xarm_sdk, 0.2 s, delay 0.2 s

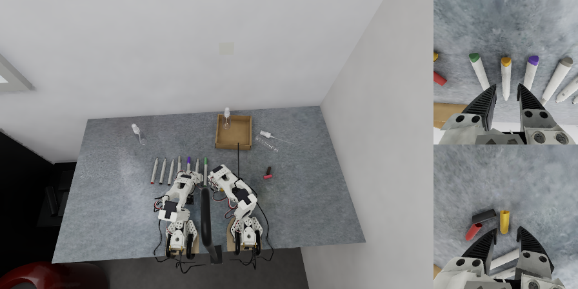R 141 -20 30, 0 -2 -100, -76 65 -1, 24. L 187 73 34, 38 -10 -92, 10 99 -7, 24. Camera -135 -18 891, 48 0 -88, -4 -100 -2
right.set_servo_cartesian([141.3, -20.3, 30.1, -179.2, -0.6, -130.7])
right.set_gripper_position(178)
left.set_servo_cartesian([187.2, 73.1, 33.5, -175.8, 23.0, 176.1])
left.set_gripper_position(182)

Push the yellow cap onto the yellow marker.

right.set_servo_cartesian([146.5, -19.5, 27.0, -179.1, -0.3, -130.6])
left.set_servo_cartesian([187.6, 72.8, 28.7, -175.8, 22.9, 176.1])
left.set_gripper_position(184)
